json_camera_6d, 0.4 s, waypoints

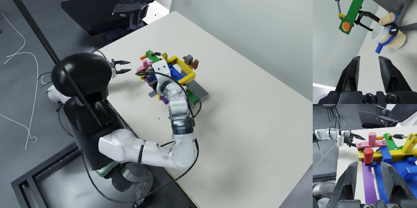R -13 -102 723, -45 -48 76, 87 -42 25, 33. L -134 -180 936, 97 -15 19, 3 87 50, 29. Camera 824, 0 -52 -85
{"right": {"position": [-0.013, -0.102, 0.723], "rotation": [-0.197, -0.772, -0.604, 0.872, -0.420, 0.252], "gripper": 0.033}, "left": {"position": [-0.134, -0.180, 0.936], "rotation": [0.239, 0.476, -0.846, 0.035, 0.867, 0.497], "gripper": 0.029}}

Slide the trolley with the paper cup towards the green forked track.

{"right": {"position": [-0.014, -0.103, 0.723], "rotation": [-0.197, -0.769, -0.608, 0.871, -0.422, 0.252], "gripper": 0.031}, "left": {"position": [-0.107, -0.134, 0.917], "rotation": [-0.037, 0.857, -0.514, -0.001, 0.514, 0.858], "gripper": 0.030}}
